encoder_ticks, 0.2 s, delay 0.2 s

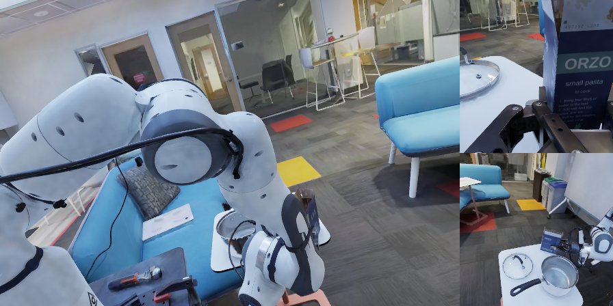R joints -14 69 17 -113 135 109 -11, 589 217 58, 75 64 -15, 65 -76 -3, 44. Camera 312 -456 624, 16 93 -32, 92 -25 -28
1894,2831,2240,758,3586,3291,1922,44

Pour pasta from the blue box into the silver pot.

1897,2828,2237,756,3582,3289,1922,44
